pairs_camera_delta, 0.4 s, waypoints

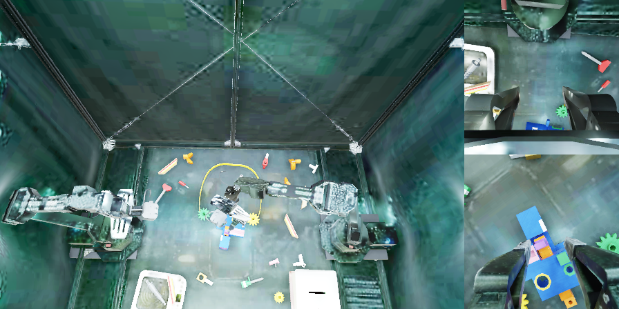R -28 271 1093, -27 81 52, -83 -47 30, 33. L -334 218 954, 6 43 90, -1 -90 43, 52. Camera 1231, 2 -44 -90

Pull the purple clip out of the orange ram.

R: position x=+9 y=+12 z=+30 rotation rx=-14.9 ry=-20.9 rz=-14.8 grip=-1 | L: position x=+0 y=+0 z=+0
